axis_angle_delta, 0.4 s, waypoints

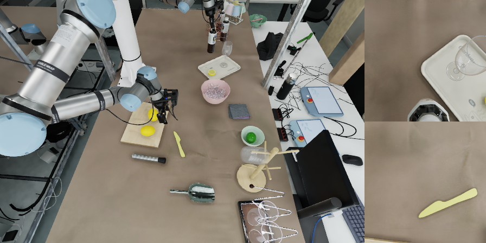R 308 -520 205, 20 -1 -98, -2 -100 0, 88. L 577 301 258, 29 0 -96, -2 -100 -1, 33. Camera 442 -1123 1026, -5 58 -82, 100 7 -1

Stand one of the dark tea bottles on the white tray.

right position: 0.0 0.0 0.0; gripper: 8.7
left position: 1.2 -12.5 -1.8; rotation: -0.97 -0.19 0.13 0.3; gripper: 1.2
